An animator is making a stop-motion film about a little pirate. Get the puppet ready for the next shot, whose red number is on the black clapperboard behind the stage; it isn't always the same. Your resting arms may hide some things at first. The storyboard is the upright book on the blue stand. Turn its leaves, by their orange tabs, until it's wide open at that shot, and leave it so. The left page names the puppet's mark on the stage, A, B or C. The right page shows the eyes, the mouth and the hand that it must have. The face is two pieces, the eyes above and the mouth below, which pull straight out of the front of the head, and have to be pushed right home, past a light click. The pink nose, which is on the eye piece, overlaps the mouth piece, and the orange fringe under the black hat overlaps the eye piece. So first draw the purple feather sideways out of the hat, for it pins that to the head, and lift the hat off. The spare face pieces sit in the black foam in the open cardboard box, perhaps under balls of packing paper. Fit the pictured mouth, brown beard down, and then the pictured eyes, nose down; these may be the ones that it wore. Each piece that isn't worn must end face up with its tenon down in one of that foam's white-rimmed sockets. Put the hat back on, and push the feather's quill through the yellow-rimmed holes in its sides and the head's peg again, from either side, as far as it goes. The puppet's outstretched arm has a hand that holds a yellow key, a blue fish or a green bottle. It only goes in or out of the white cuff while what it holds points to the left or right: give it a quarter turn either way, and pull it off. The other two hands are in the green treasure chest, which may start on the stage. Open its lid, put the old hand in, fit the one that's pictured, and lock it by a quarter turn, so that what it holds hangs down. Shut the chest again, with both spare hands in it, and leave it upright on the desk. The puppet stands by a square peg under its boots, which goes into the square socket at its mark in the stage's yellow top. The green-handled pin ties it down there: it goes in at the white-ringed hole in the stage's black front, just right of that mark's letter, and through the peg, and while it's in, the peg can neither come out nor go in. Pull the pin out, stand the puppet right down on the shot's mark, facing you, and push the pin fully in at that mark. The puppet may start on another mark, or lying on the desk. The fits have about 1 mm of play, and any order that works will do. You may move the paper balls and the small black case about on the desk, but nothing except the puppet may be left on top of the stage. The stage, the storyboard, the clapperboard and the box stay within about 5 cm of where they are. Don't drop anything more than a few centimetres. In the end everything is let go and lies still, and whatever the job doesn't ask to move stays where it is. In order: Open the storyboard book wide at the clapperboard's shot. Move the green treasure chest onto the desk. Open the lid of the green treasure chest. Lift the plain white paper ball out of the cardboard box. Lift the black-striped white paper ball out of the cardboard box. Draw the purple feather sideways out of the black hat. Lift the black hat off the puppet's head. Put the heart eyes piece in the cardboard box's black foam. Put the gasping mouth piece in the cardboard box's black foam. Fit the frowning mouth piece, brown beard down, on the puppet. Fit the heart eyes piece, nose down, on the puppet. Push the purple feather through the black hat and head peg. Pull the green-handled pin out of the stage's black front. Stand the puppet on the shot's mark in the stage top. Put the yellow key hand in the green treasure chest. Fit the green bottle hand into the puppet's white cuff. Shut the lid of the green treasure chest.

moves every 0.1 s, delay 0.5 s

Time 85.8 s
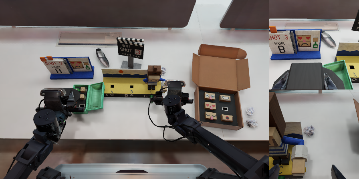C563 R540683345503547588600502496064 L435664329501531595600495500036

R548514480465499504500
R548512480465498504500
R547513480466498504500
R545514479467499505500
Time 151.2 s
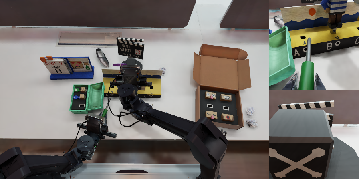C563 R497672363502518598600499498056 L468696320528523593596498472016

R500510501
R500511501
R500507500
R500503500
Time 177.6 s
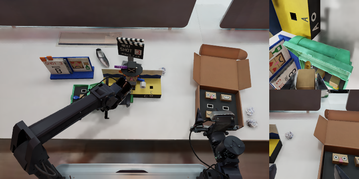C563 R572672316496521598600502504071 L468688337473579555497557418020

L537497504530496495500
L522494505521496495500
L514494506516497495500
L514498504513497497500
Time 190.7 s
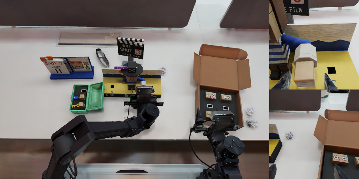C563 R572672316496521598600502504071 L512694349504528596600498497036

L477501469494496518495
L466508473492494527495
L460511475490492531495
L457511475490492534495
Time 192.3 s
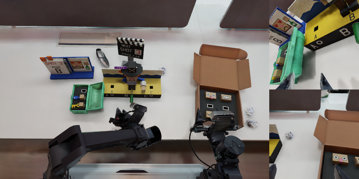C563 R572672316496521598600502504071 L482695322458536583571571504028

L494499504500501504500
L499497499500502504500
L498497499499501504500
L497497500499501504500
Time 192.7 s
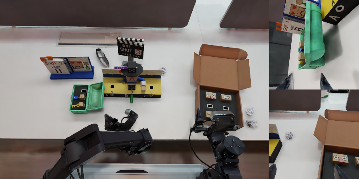C563 R572672316496521598600502504071 L468698317442528576544590501028

L497497500499501504500
L498498500499501503500
L498499499
hold
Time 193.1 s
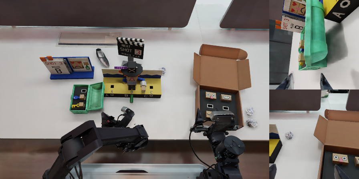C563 R572672316496521598600502504071 L466698319441527576543590502028

hold
hold
hold
hold
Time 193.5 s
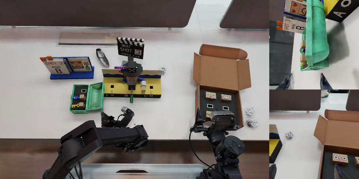C563 R572672316496521598600502504071 L465698319441526576541591501028

hold
L498502506502500499500
L495504513503500498500
L493506516
L493506516
L492506514500500501500
L491506513499500502500
L494504508
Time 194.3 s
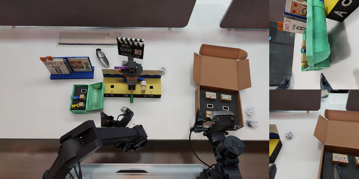C563 R572672316496521598600502504071 L464698320441526576540591501028

L499501504
L502500502501501500495
L502500501501501500495
L502500501501501500494
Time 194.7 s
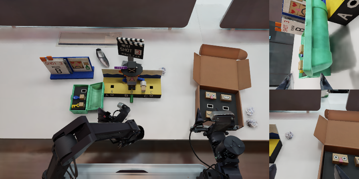C563 R572672316496521598600502504071 L460700325440525576541591502028

L501500501501500499494
L501499501501500499494
L501499500501500500494
L501499500501500500494
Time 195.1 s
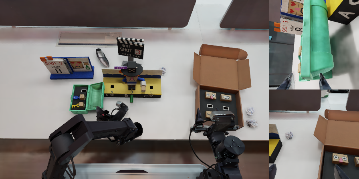C563 R572672316496521598600502504071 L459701327440525576539592501025

L501499501501500500494
L500500501500500500495
L500501500500500500495
L500501500500500500495
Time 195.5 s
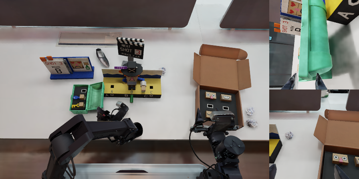C563 R572672316496521598600502504071 L459701327440525576539592501017

L500501500500500500495
L500501500500500500495
L500500500500500500507
L498494500499501482500
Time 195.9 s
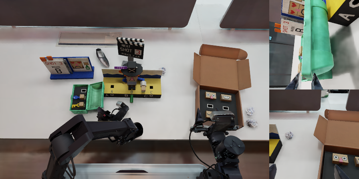C563 R572672316496521598600502504071 L459701327440525576540592501011

L496488500499501465500
L494483503498501452500
L492483503498503451500
L489485502498504450500
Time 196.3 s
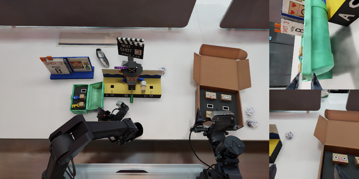C563 R572672316496521598600502504071 L459701327440525576540592502010

L488487502499505450500
L487490502499506450500
L487492502500506449500
L492496502500506458500
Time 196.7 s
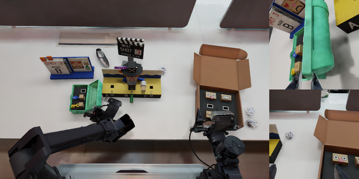C563 R572672316496521598600502504071 L456695327456546577575567503010

L497499501500506468500
L499499500501507472500
L498498500501506472500
L498499500501506473500
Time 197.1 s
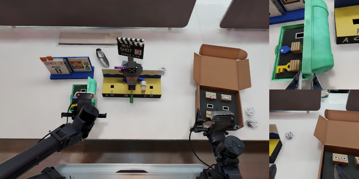C563 R572672316496521598600502504071 L448690327487562577599516503010

L499500499502506473500
L499501499502507473500
L499501498502507473500
L500501498502507473500
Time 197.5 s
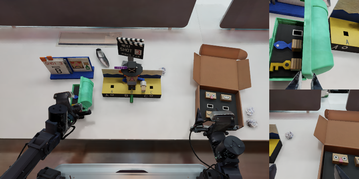C563 R572672316496521598600502504071 L441690327518560578595468503010

L501502497502507473500
L501502497503507473500
L501502496503507474500
L501504496503507477514
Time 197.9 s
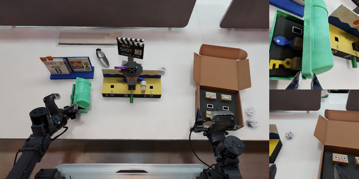C563 R572672316496521598600502504071 L437691327536551578580439503010

L500507496503506480508
L499505493503505487500
L498500492504504495500
L498496488503505498500
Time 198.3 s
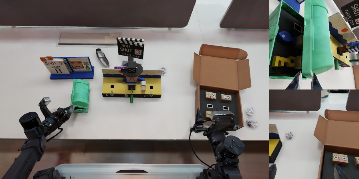C563 R572672316496521598600502504071 L434694327549538579559419502010

L498495484502505498500
L494484481504505500500
L490475480505504502500
L495481486504504501500
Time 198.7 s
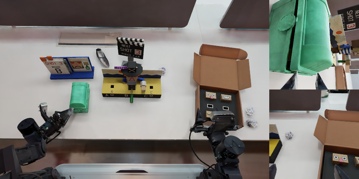C563 R572672316496521598600502504071 L431700326557526578536407505019

L504493492502505499500
L506496496502505499500
L505494497503505500500
L505493498504505500500
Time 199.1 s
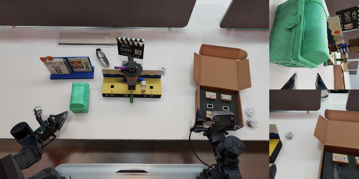C563 R572672316496521598600502504071 L427699322557525578535406504019

L505493498504504499500
L503494499504503500500
L502497499
hold
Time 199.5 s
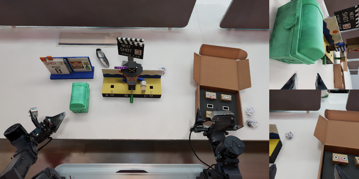C563 R572672316496521598600502504071 L425696319556526579536407505019

hold
hold
L497496496504495510540
L494491493507490519540
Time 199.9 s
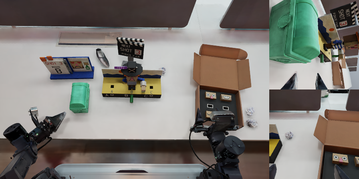C563 R572672316496521598600502504071 L426694318559523578536407500019

L491489491509487525540
L490490490510486525537
L493487490512488525524
L494483491513490526510
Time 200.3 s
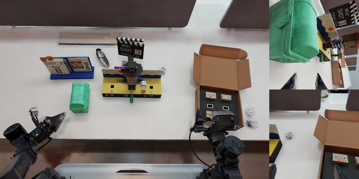C563 R572672316496521598600502504071 L426693318559523578538407499025

L495491495507493516500
L496500499501496506500
L497503501498497501500
L497501501
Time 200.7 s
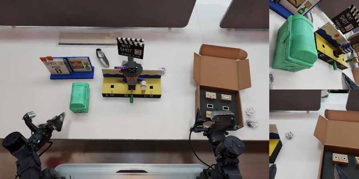C563 R572672316496521598600502504071 L424687314539524589566425492081

L497501501
L497500501
L498499500
hold
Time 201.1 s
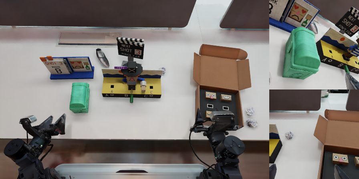C563 R572672316496521598600502504071 L423684313530522593579439489086

hold
hold
hold
hold
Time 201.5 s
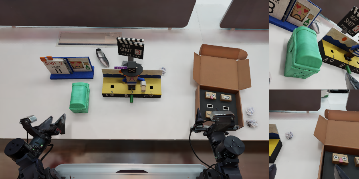C563 R572672316496521598600502504071 L423684313528523593579439491086

hold
hold
hold
hold
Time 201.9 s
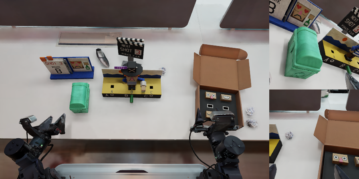C563 R572672316496521598600502504071 L423684313528524593579439492086

hold
hold
hold
hold
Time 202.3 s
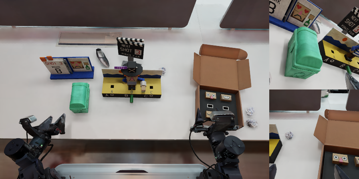C563 R572672316496521598600502504071 L423684313528524593579439492086

hold
hold
hold
hold
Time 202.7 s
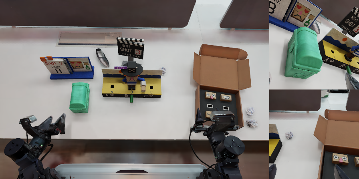C563 R572672316496521598600502504071 L423684313528524593579439492086

done
